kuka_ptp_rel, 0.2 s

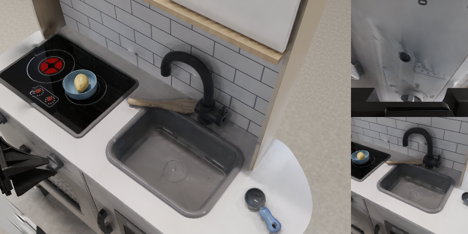R joints 74 160 85 -58 81 34, 234 220 6, 92 -38 -12, 17 11 98, 35. Camera 101 -221 677, 48 37 -80, 62 -79 0

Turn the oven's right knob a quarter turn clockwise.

PTP_REL {A1 0.04, A2 -0.03, A3 -0.05, A4 -0.14, A5 -0.02, A6 0.21}
